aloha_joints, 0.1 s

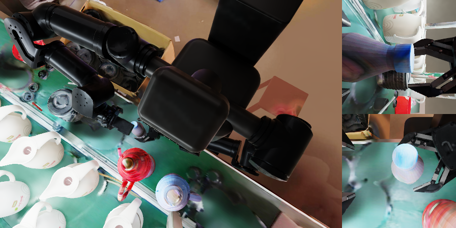R joints 102 -97 -55 -159 -1 72 47, 150 -293 207, -13 -4 -99, 99 7 -14, 63. L joints 7 15 -74 -83 -2 -14 12, 130 -211 119, 44 -88 -17, -89 -45 0, 86. Camera 192 37 1076, -22 -15 -96, -56 83 0
[0.123, 0.264, -1.289, -1.440, -0.033, -0.243, 0.206, 0.80, 1.788, -1.697, -0.957, -2.769, -0.020, 1.264, 0.825, 0.59]

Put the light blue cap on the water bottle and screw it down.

[0.138, 0.309, -1.291, -1.484, -0.035, -0.246, 0.211, 0.81, 1.788, -1.697, -0.957, -2.769, -0.018, 1.264, 0.825, 0.60]
